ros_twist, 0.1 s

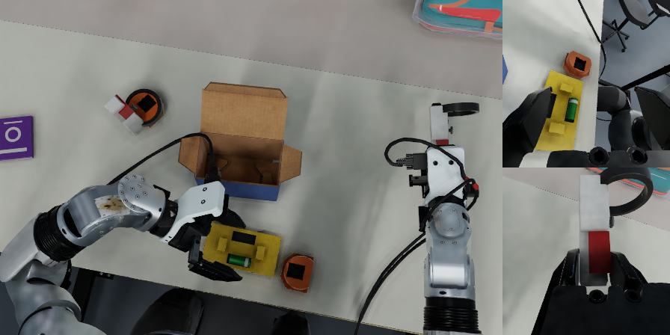R 421 -239 57, 83 7 -55, 25 -93 26, 26. L 190 18 101, -6 -86 -50, -87 -20 45, 80. Camera 115 -26 899, 24 7 -97, 28 -96 0

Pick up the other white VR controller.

right_twist: {linear: {x: -0.056, y: 0.043, z: 0.031}, angular: {x: -0.41, y: -0.09, z: 0.58}}
right_gripper: {position: 0.014}
left_twist: {linear: {x: 0.000, y: 0.000, z: 0.000}, angular: {x: 0.00, y: 0.00, z: 0.00}}
left_gripper: {position: 0.080}
